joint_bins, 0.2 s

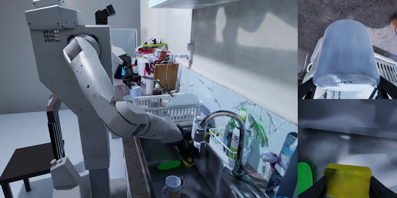R joints -42 -59 82 95 -93 -27 -32, 534 -295 117, 41 6 -91, 16 -99 1, 52. L joints 63 103 -93 -147 -122 -35 -12, 285 233 404, 28 -47 -84, 86 51 0, 82. Camera 168 -1190 826, 14 93 -34, 99 -15 0

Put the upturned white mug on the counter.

137 136 125 114 137 133 135 139 120 123 119 130 127 126 146 118
